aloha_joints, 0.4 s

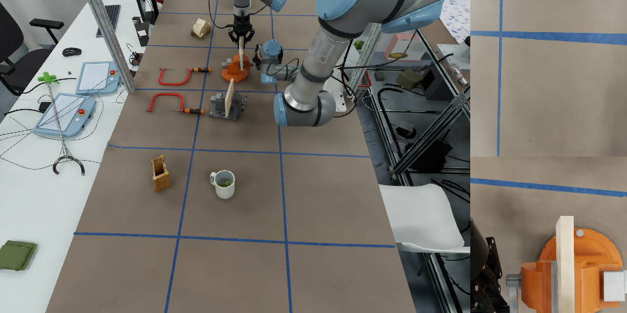R joints 34 -59 112 -103 113 -31, 400 -170 166, 0 0 -100, 99 11 0, 27. L joints -12 -143 -65 -153 -89 87, 316 -201 62, 21 -68 -70, -7 70 -71, 20. Camera 378 1110 998, 3 -57 -82, -100 -4 0
[-0.217, -2.498, -1.127, -2.674, -1.558, 1.512, 0.23, 0.590, -1.035, 1.947, -1.798, 1.973, -0.544, 0.31]

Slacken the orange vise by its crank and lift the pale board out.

[-0.219, -2.494, -1.140, -2.667, -1.561, 1.512, 0.01, 0.593, -1.028, 1.941, -1.803, 1.976, -0.547, 0.01]
